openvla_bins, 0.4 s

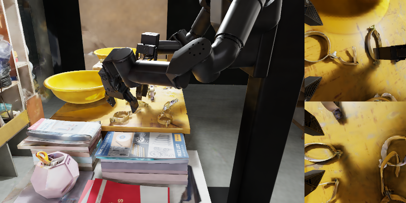R -56 -19 1158, -13 95 30, -28 25 -93, 71. L -125 37 1007, 10 63 77, 90 27 -33, 98. Camera 459, 1 -93 -37

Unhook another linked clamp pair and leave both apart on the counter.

164 121 120 106 119 125 191 167 125 118 127 130 129 245
